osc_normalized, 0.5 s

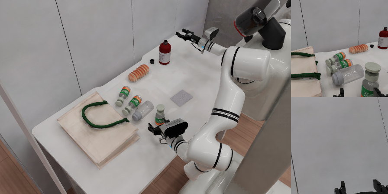R 551 -293 167, 100 5 6, 6 -99 -16, 63. L 247 266 92, 85 -35 -39, -38 -92 -2, 63. Camera -168 789 974, 47 -50 -73, -73 -68 0

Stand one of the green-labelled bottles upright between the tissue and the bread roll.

[0.000, 0.000, 0.000, 0.000, 0.000, 0.000, -1.00, -0.048, -0.111, -0.084, 0.004, 0.031, -0.039, -1.00]
